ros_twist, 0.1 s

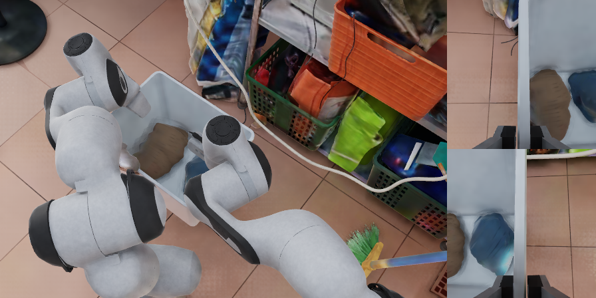R 307 266 330, 12 8 -99, 2 -100 -8, 10. L 303 599 328, 20 -9 -98, 0 -100 9, 10. Camera -110 -65 1457, 36 29 -88, 62 -78 0

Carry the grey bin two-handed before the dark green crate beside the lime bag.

right_twist: {linear: {x: -0.007, y: -0.137, z: -0.003}, angular: {x: 0.00, y: 0.00, z: 0.00}}
right_gripper: {position: 0.000}
left_twist: {linear: {x: -0.003, y: -0.136, z: -0.002}, angular: {x: 0.00, y: 0.00, z: 0.00}}
left_gripper: {position: 0.000}
